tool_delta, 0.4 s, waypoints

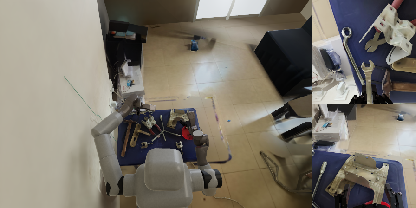R 219 1199 567, -18 58 79, 97 0 22, 70. L -164 1231 652, 0 99 16, -11 16 -98, 10. Camera 1348, -1 86 51, 100 2 0

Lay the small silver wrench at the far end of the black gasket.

L473477572501497468490
